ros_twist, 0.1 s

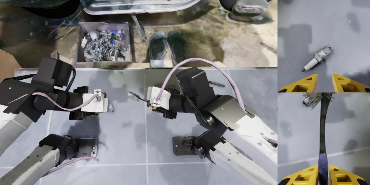R 159 -68 85, 17 64 -75, 98 -19 5, 10. L 150 134 92, 4 -49 -87, -100 2 -6, 15. Camera 61 -3 568, 28 -2 -96, -2 -100 2

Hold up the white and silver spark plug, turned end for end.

right_twist: {linear: {x: -0.003, y: -0.016, z: 0.000}, angular: {x: -0.01, y: 0.01, z: 0.02}}
right_gripper: {position: 0.000}
left_twist: {linear: {x: 0.031, y: -0.015, z: -0.038}, angular: {x: 0.50, y: -0.06, z: -0.79}}
left_gripper: {position: 0.026}
